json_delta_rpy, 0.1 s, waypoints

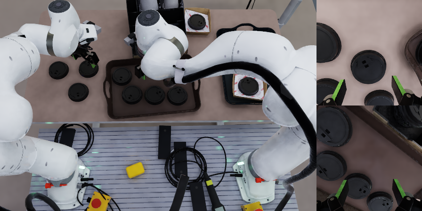R 378 40 85, 0 -1 -100, 67 -75 1, 87. L 445 330 60, -1 0 -100, -48 -88 0, 88. Camera -174 29 1066, 37 -1 -93, -2 -100 1

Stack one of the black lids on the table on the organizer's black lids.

{"right": {"position": {"x": -33.0, "y": -6.4, "z": -9.7}, "rotation": {"roll": 0.5, "pitch": 0.1, "yaw": -0.6}, "grip": 1.00}, "left": {"position": {"x": 0.2, "y": 0.2, "z": 0.2}, "rotation": {"roll": 0.1, "pitch": 0.2, "yaw": 0.0}}}
